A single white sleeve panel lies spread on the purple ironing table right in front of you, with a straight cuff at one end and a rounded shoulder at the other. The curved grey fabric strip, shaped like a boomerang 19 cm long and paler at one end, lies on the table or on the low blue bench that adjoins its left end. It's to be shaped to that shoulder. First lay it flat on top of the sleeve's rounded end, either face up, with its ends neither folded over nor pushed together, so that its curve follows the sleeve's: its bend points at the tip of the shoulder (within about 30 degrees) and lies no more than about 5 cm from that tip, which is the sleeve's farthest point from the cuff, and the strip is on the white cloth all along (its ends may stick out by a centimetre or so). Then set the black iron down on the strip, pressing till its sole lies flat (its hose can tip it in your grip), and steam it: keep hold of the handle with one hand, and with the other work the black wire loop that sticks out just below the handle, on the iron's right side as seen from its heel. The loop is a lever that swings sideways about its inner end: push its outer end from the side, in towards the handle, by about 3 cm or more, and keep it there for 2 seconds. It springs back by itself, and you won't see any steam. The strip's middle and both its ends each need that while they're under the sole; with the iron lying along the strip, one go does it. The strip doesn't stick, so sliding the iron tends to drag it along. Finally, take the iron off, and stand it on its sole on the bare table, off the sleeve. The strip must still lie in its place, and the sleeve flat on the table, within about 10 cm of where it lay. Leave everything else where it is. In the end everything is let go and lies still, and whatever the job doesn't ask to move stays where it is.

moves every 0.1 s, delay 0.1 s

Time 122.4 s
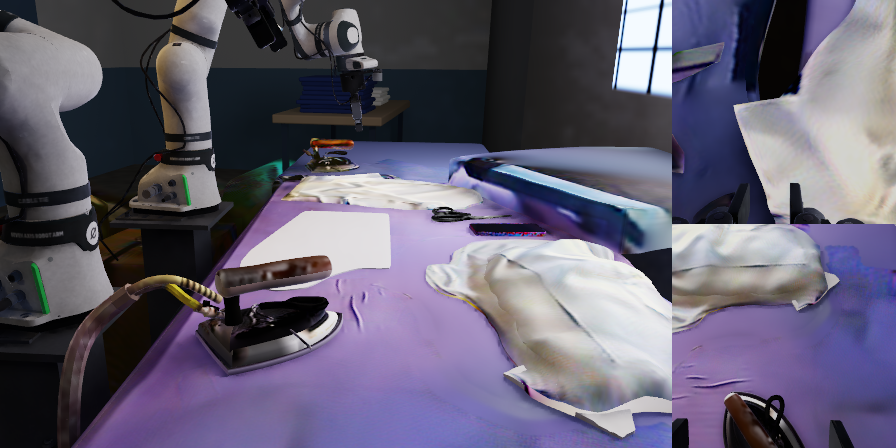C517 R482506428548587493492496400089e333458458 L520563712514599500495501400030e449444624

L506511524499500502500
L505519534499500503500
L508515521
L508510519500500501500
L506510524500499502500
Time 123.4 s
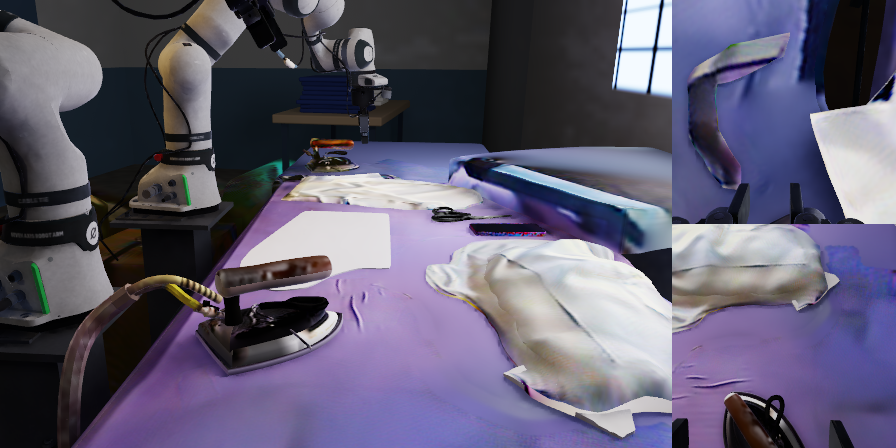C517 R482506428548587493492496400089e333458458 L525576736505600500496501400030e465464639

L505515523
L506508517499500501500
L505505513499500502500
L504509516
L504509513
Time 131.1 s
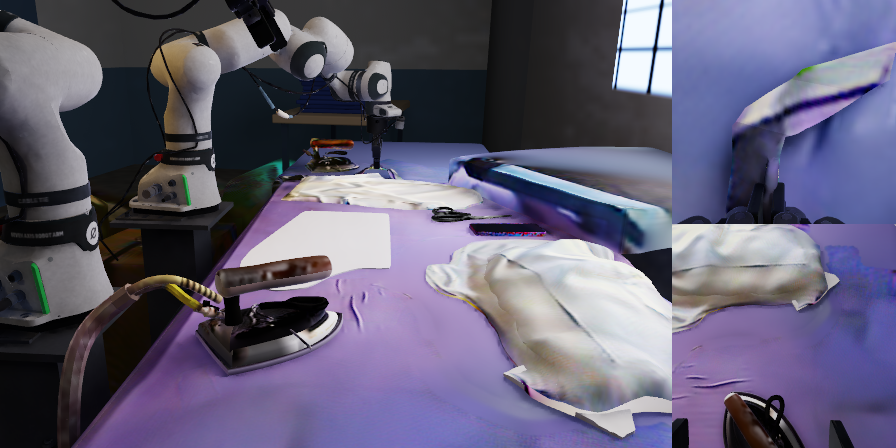C517 R482506428548587493492496400089e333458458 L536596753500600501485501401010e468499658

L495445494499514501491
L498446495500513500491
L496442488500514500491
L493443481499516500491
L491462473499514500491
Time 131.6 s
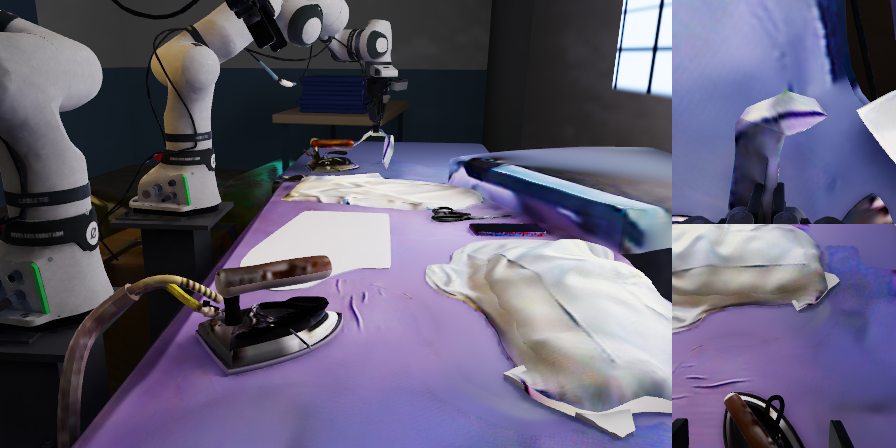C517 R482506428548587493492496400089e333458458 L535566749499600500459500409010e465479653

L490478470500512500491
L489488468501512500491
L493490478501507500491
L491493478500506500491
L490499473500507500491
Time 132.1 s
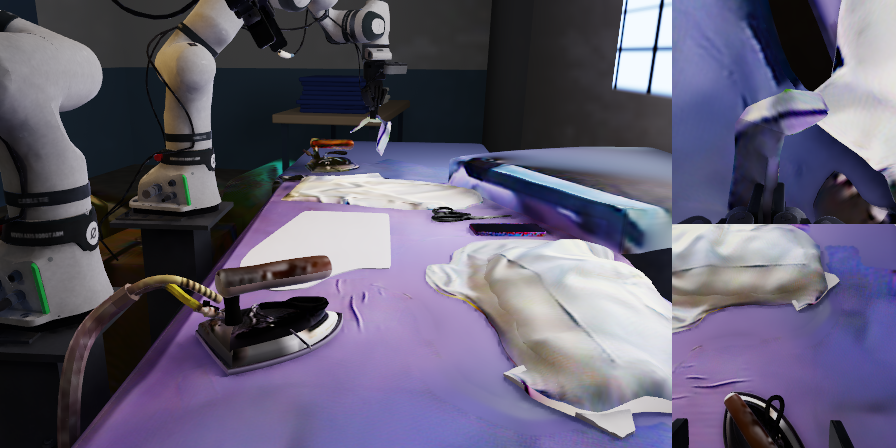C517 R482506428548587493492496400089e333458458 L531555736499600500442500419010e460460641

L490499463500509499491
L491496473500506499491
L489498477500505500491
L490501473500507500491
L490499462500509500491
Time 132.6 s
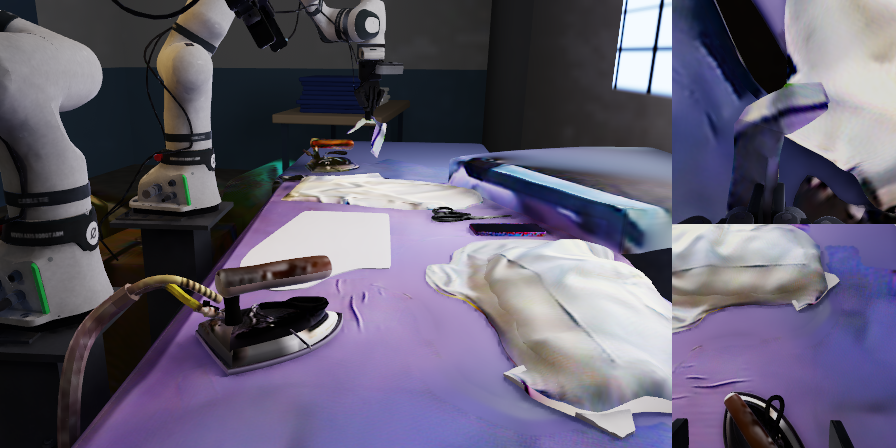C517 R482506428548587493492496400089e333458458 L527555722499600500432499427010e454451634

L491497474500506499491
L490498478500506499491
L490500473501508500491
L489499462500508500491
L491498473500505499491
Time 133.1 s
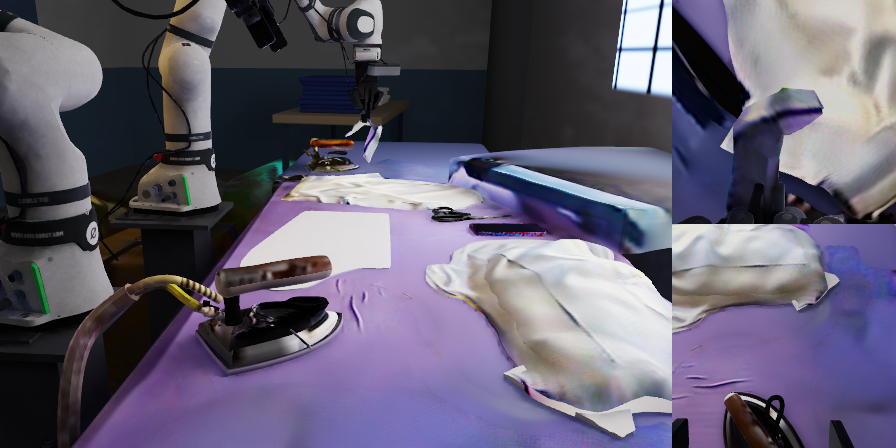C517 R482506428548587493492496400089e333458458 L523555706499600500422499438010e446443626

L490499478500505499491
L490501473500508500491
L489499462500509500491
L491498475500505499491
L490499477500505499491
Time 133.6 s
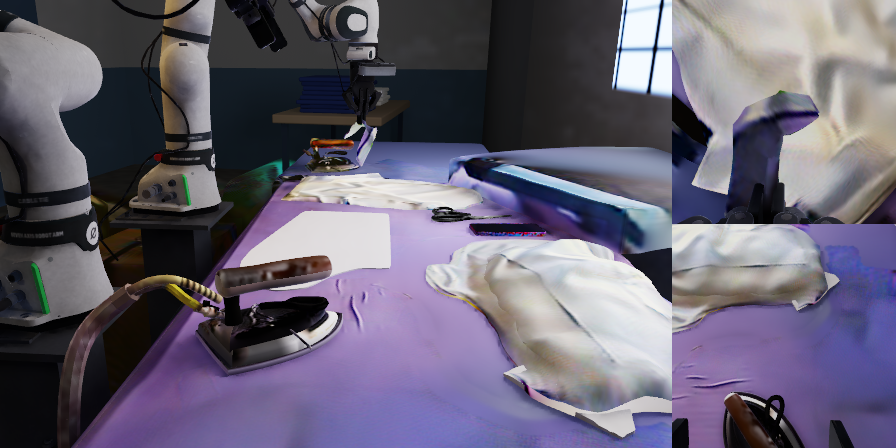C517 R482506428548587493492496400089e333458458 L519555691499600500415500448010e436436621

L490500472500507500491
L489499462500508500491
L491499475500505500491
L491500477500506500491
L491500472500508500491
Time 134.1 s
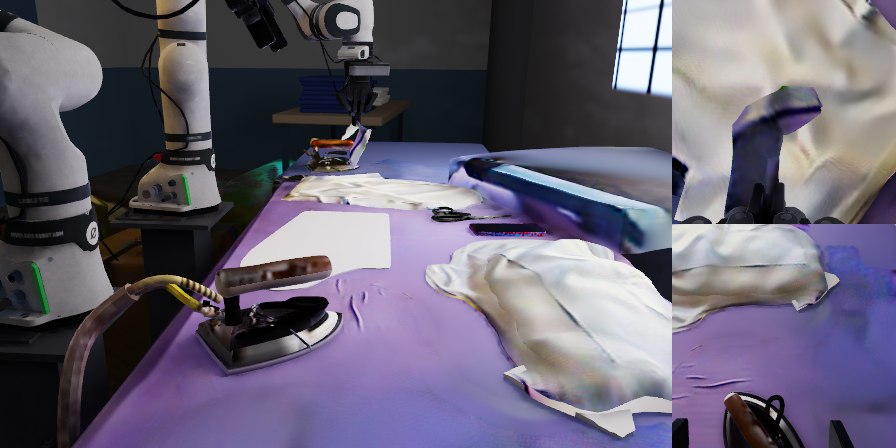C517 R482506428548587493492496400089e333458458 L514555677499600500409499459010e426433616

L489499462500508499491
L490499475500505499491
L491500477500505499491
L491501471500507500491
L489500462500509500491
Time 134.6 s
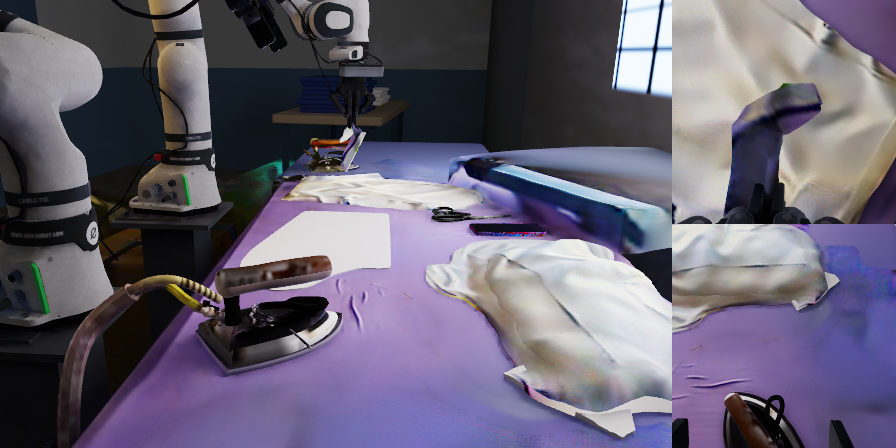C517 R482506428548587493492496400089e333458458 L510555663499600501404500471010e418431613

L490499475500505499491
L491500478500505499491
L490500472500507500491
L489500462499509500491
L492499475499505500491
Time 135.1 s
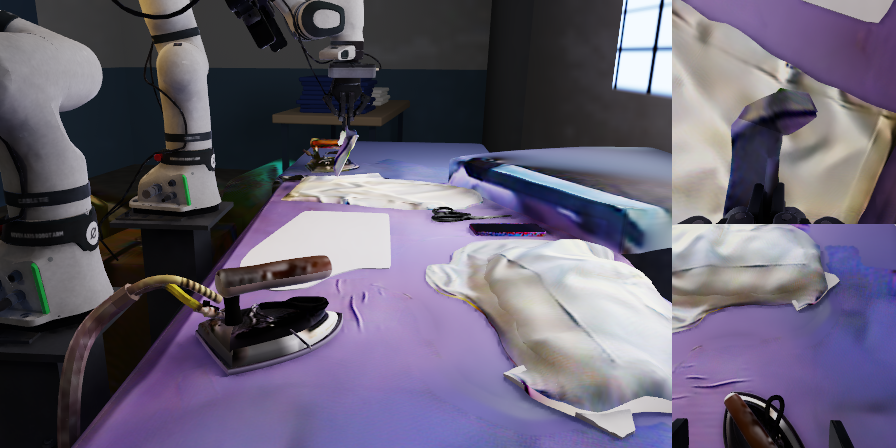C517 R482506428548587493492496400089e333458458 L506555647500600501401500485010e408430610

L490500477499505500491
L490500471500507500491
L488500461500509500491
L491499475500505500491
L491500477499505500491
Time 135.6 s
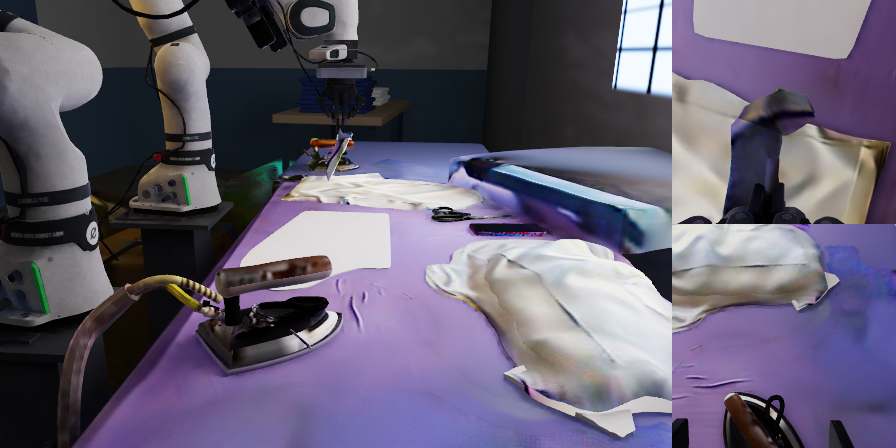C517 R482506428548587493492496400089e333458458 L502555632500600501400500498010e399431608

L490500471499508500491
L487500462499509500491
L490499475499505500491
L491500477500505500491
L490500470500507500491
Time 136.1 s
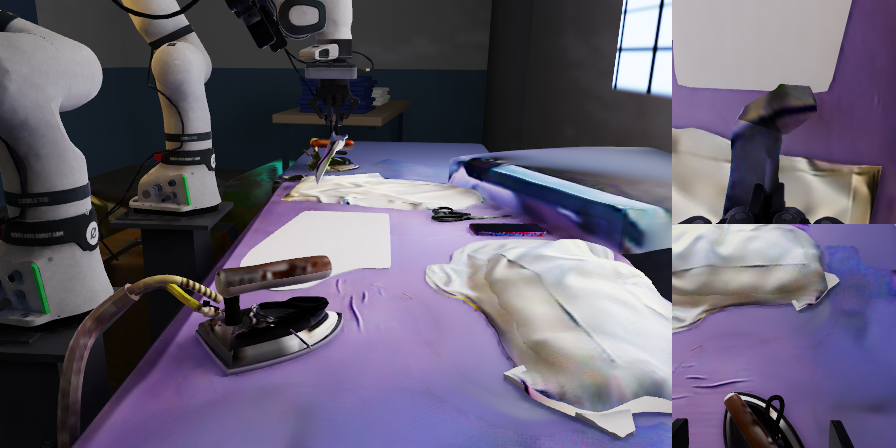C517 R482506428548587493492496400089e333458458 L498554619500600501401500510009e392432608

L488500461499508500491
L491499475499505500491
L491500477499505500491
L490501470499507501491
L487500461499509501491
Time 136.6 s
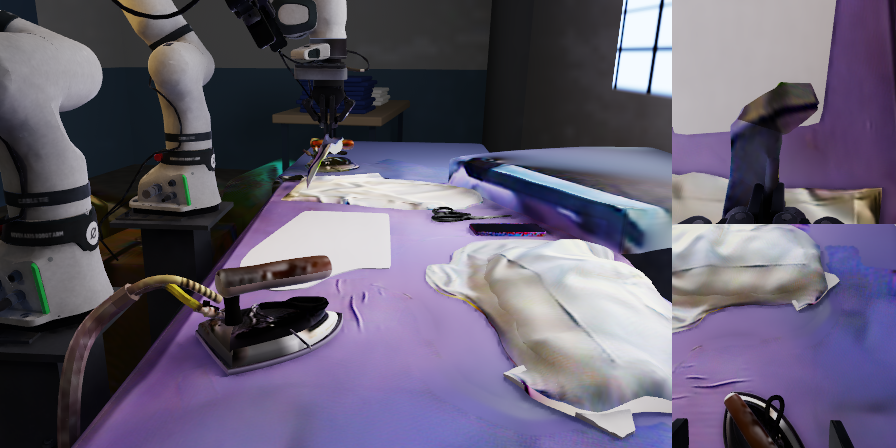C517 R482506428548587493492496400089e333458458 L494555605500600501403500523009e387433608

L491500475499505500491
L491500477499505500491
L489500471499507500491
L488500462499509500491
L491500475500505500491
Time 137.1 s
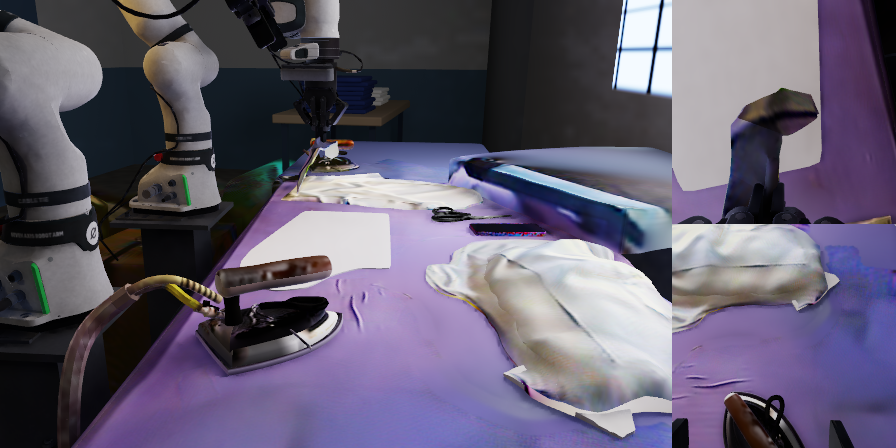C517 R482506428548587493492496400089e333458458 L489554589501600501407500537009e384434610

L491500477499505501491
L490500471499507501491
L488500462499509501491
L492500476500505500491
L492501477499505500491
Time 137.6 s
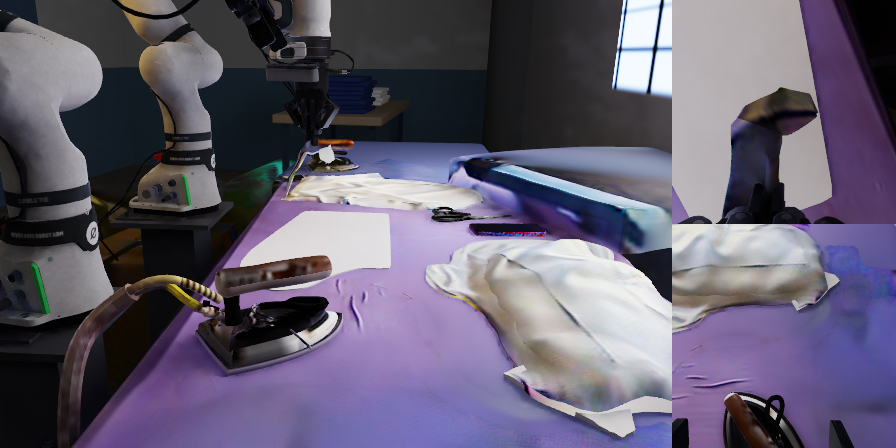C517 R482506428548587493492496400089e333458458 L485554574500600501413500549009e384434612

L491501471499507500491
L488501462499508501491
L493500475500505501491
L494500477500505501491
L490500472500507500491
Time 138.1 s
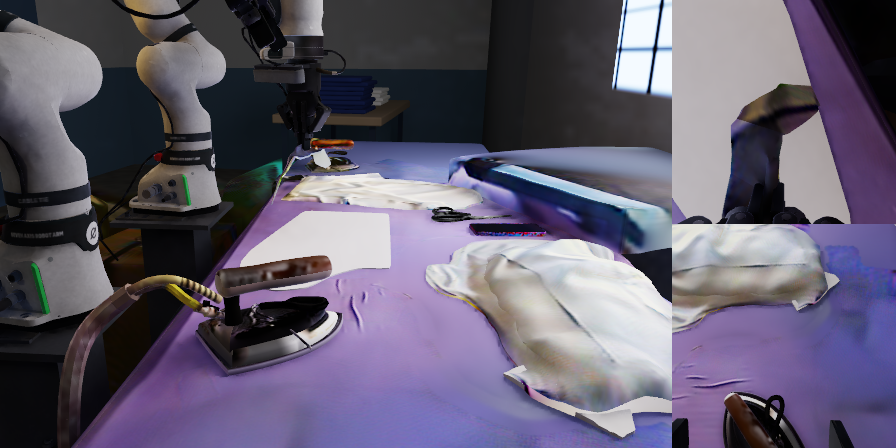C517 R482506428548587493492496400089e333458458 L481554560501600501419500559009e388433611

L487501463499509500491
L492501476499505500491
L494502478499505501491
L492502471500507501491
L489502462500509501491
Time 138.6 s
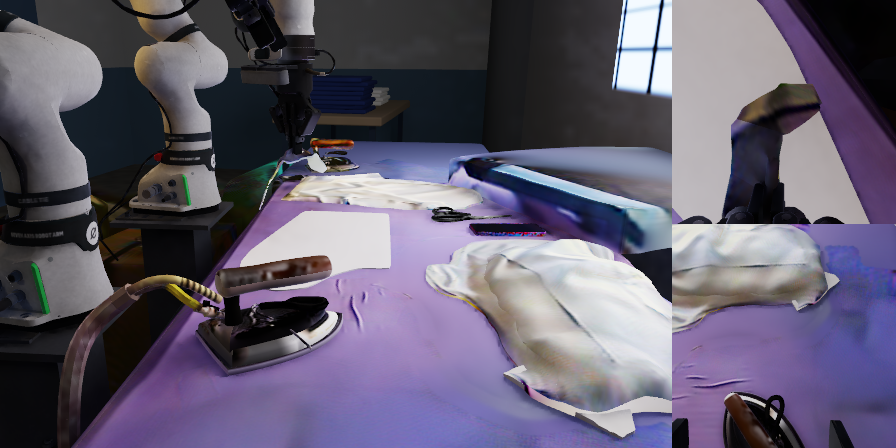C517 R482506428548587493492496400089e333458458 L477555546501600501428500569009e392432610

L493502476500505501491
L494504479499505500491
L491508474499507500491
L488511464499509501491
L494507476500505501491
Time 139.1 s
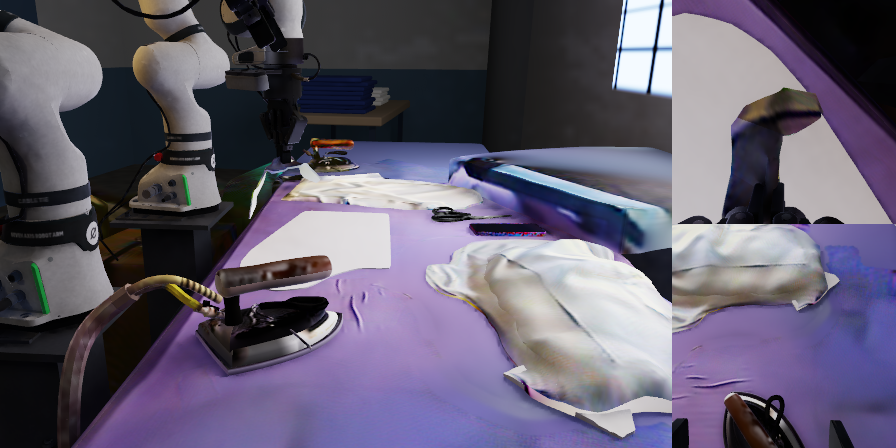C517 R482506428548587493492496400089e333458458 L472557531501600501438500579009e399431605

L496508479500505500491
L493512477500507500491
L490517469500508500491
L496512479500506500491
L497508485500504500491
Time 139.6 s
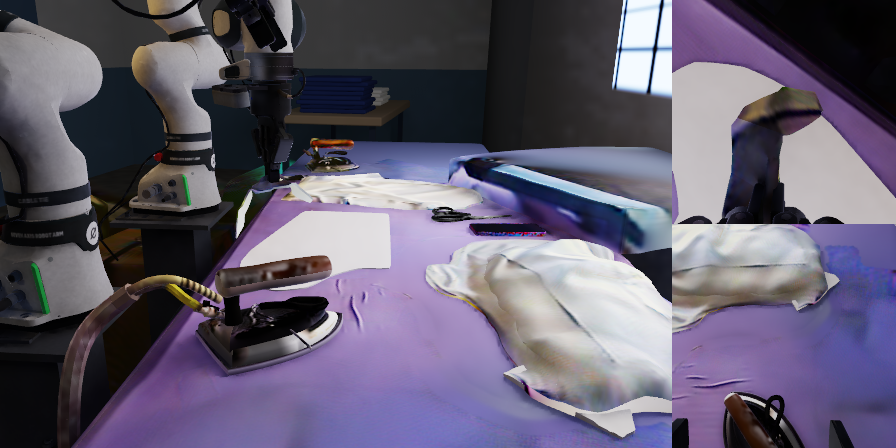C517 R482506428548587493492496400089e333458458 L468564517501600501449500586009e409430596

L496507487500504500491
L495509485500504500491
L497508488500503500491
L499505492500502500491
L498504493500502500491
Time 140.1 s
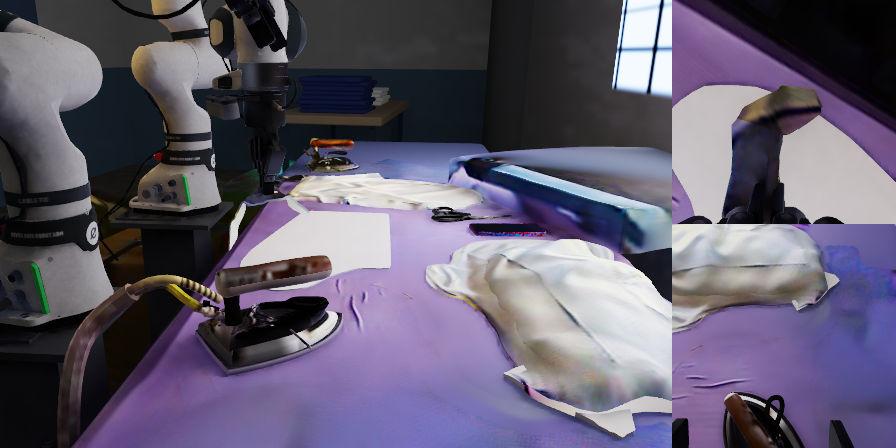C517 R482506428548587493492496400089e333458458 L466567510501600500455500589009e414431591

L498504494
L498503495500501500491
L499503495500502500491
L499504495
L499503497
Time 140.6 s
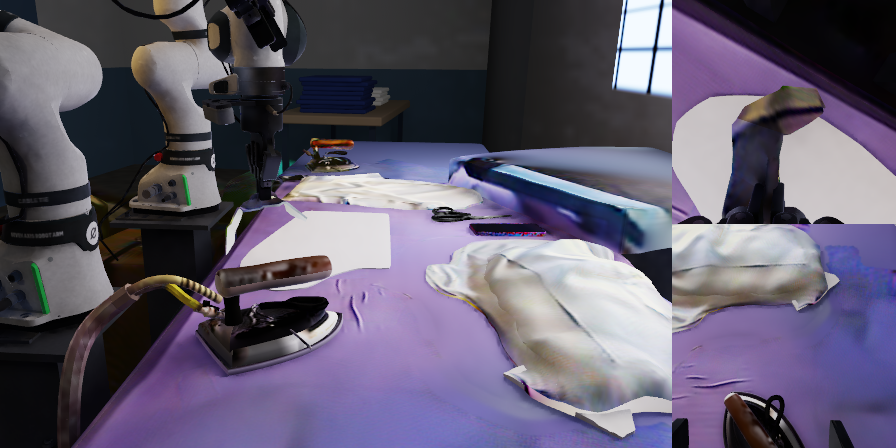C517 R482506428548587493492496400089e333458458 L465569506501600500458500591009e416432589

hold
hold
hold
hold
hold
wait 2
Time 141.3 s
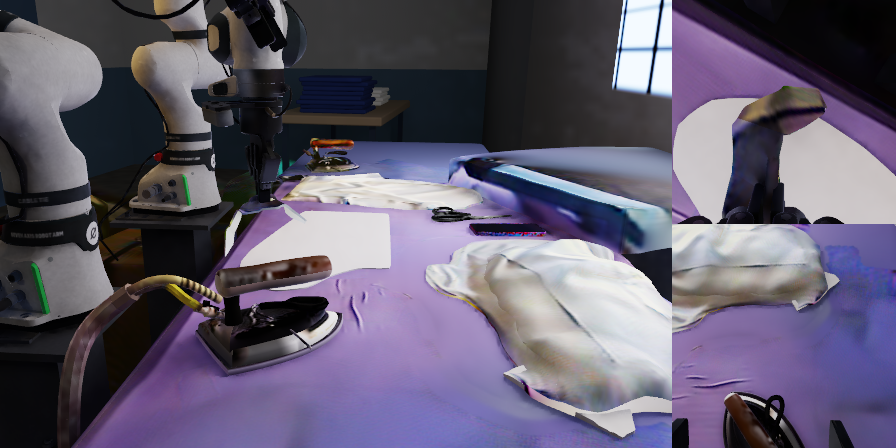C517 R482506428548587493492496400089e333458458 L465570506501600500459500591009e418432588

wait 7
L510511499
L520522498
L519521496
L518521494
L518519494
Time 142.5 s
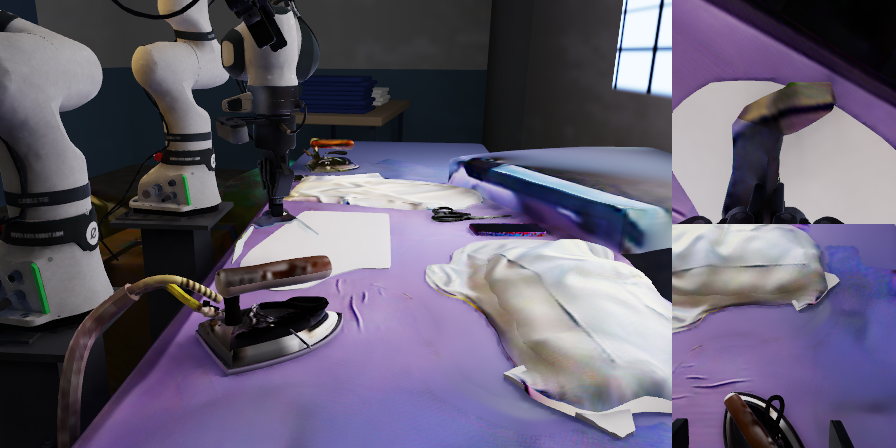C517 R482506428548587493492496400089e333458458 L471577506500600501458500591009e425435583

L516518496
L517522494
L517522492
L515519493
L511520489
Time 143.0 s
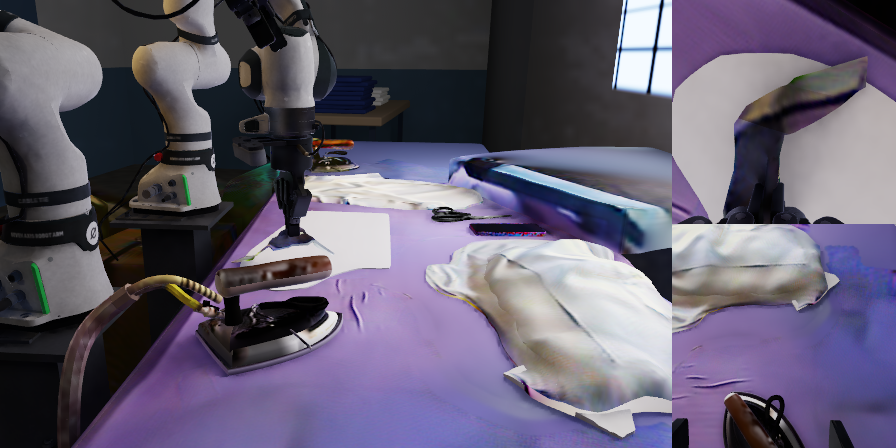C517 R482506428548587493492496400089e333458458 L479587504500600501458499591009e435439577

L506515487
L505514489
L504514489
L503509489
L501508488
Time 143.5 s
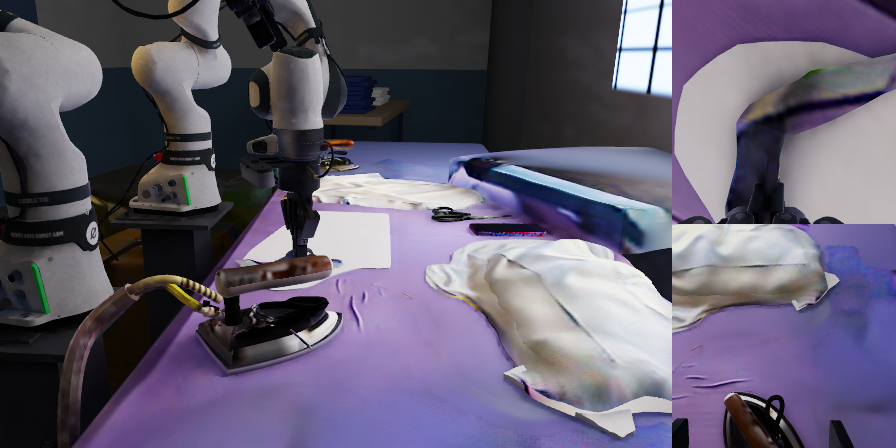C517 R482506428548587493492496400089e333458458 L482594499500600501458500591009e442445571

L501508491
L502505492
L501503492
L500504491
L500504492
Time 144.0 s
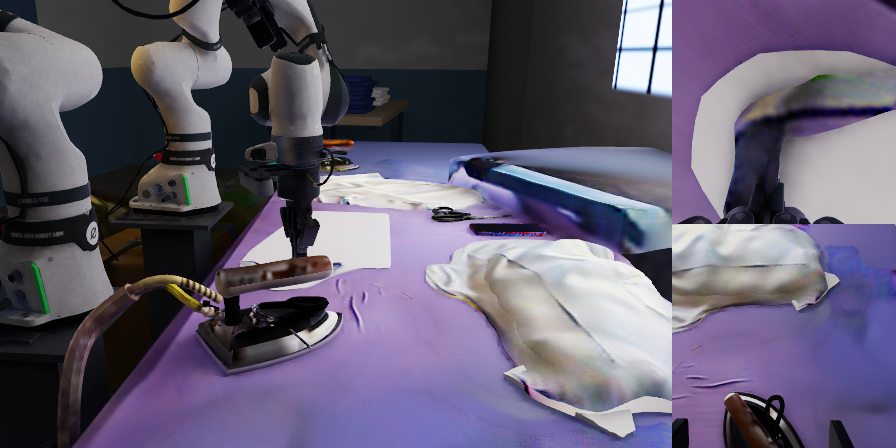C517 R482506428548587493492496400089e333458458 L482596495501600500459500591009e444447568

L501503493
L501502496
L501502499
L501502499
hold
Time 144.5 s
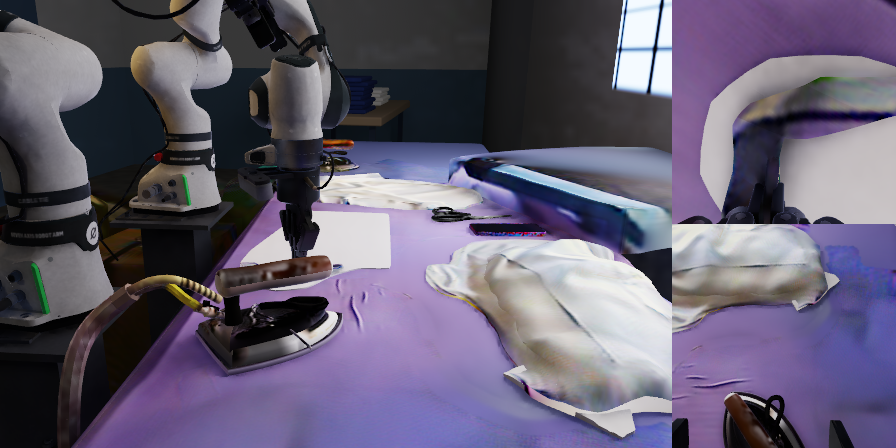C517 R482506428548587493492496400089e333458458 L482597493501600501458500591009e444448567

hold
L500501499500501500521
L500501499500501500522
L500500499500500500521
L500500499500500500512
hold
